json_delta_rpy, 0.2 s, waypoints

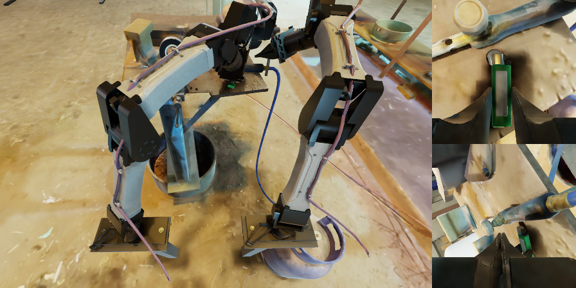R 490 -184 1031, 61 55 -57, -44 -36 -82, 0. L 430 -97 984, 74 -26 -62, -34 -94 -1, 22. Camera -113 -20 1352, 58 -2 -81, -2 -100 1

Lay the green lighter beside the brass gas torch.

{"right": {"position": {"x": 0.1, "y": -0.1, "z": -0.2}, "rotation": {"roll": -0.1, "pitch": -0.1, "yaw": 0.0}}, "left": {"position": {"x": -5.9, "y": 5.0, "z": -6.1}, "rotation": {"roll": -0.6, "pitch": -0.1, "yaw": 0.4}, "grip": 0.09}}
